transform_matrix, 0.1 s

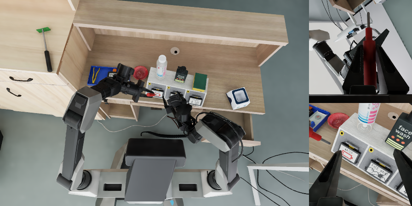R 375 -102 212, 90 28 -34, 34 -93 13, 69. L 378 -5 222, -5 -86 -50, 79 -34 50, 15. Camera 54 -10 1018, 33 -1 -94, 0 -100 1
right matrix: 0.282 0.342 0.896 0.375 0.236 -0.930 0.281 -0.102 0.930 0.132 -0.343 0.212; gripper: 0.069
left matrix: 0.605 0.795 -0.055 0.378 0.373 -0.343 -0.862 -0.005 -0.704 0.501 -0.503 0.222; gripper: 0.015

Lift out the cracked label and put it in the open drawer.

right matrix: 0.382 0.218 0.898 0.379 0.172 -0.972 0.163 -0.112 0.908 0.092 -0.409 0.177; gripper: 0.078
left gripper: 0.000
